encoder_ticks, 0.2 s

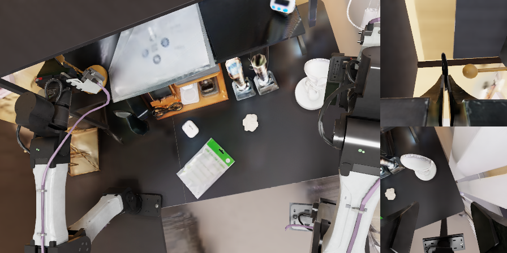R joints -10 77 115 -81 -1 -1, 270 -351 391, 72 -10 -68, -14 -99 0, 76. L joints 3 60 70 -15 -4 89, 357 371 442, 99 11 -7, -7 -2 -100, 4. Camera 20 -239 1083, 22 32 -92, 7 -95 -31
1939,2930,3362,1125,2033,2040,76,2080,2729,2849,1882,2007,3063,4

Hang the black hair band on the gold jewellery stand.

1939,2930,3362,1125,2033,2040,76,2090,2721,2848,1864,2063,3072,0
